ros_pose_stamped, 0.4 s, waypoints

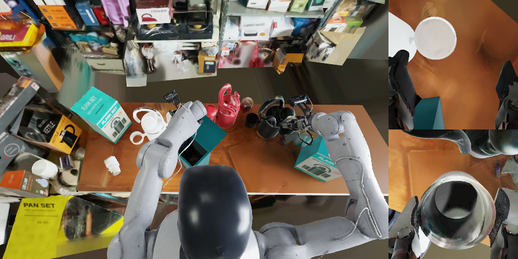R 497 -400 363, 42 25 -87, 33 -94 -11, 72. L 638 128 230, 50 34 -80, 62 -78 5, 82. Camera 54 25 1272, 41 2 -91, 1 -100 -1
right_pose: {position: {x: 0.4968, y: -0.4003, z: 0.3629}, orientation: {x: -0.956, y: -0.150, z: -0.234, w: 0.094}}
right_gripper: {position: 0.0721}
left_pose: {position: {x: 0.6383, y: 0.1285, z: 0.2301}, orientation: {x: -0.892, y: -0.320, z: -0.309, w: 0.082}}
left_gripper: {position: 0.0824}

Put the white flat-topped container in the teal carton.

right_pose: {position: {x: 0.4925, y: -0.3763, z: 0.3769}, orientation: {x: -0.951, y: -0.180, z: -0.241, w: 0.067}}
right_gripper: {position: 0.0311}
left_pose: {position: {x: 0.6416, y: 0.1287, z: 0.2292}, orientation: {x: -0.891, y: -0.318, z: -0.313, w: 0.082}}
left_gripper: {position: 0.0814}
